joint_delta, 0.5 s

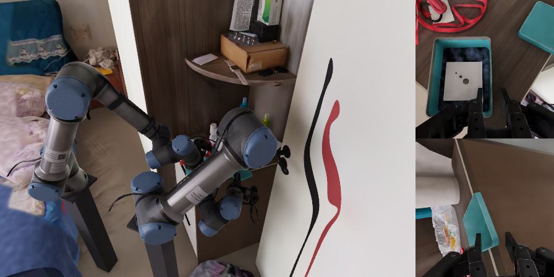R joints -137 -143 -146 64 139 53, 328 -477 9, 87 17 -46, -45 -9 -89, 36. L joints -148 -117 -114 -20 111 -48, 290 -316 38, 46 -6 -88, -14 -99 0, 26. Camera -525 -695 957, 72 31 -62, 40 -92 0

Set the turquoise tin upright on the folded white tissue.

R500498501501500500464 L501496503500501496474
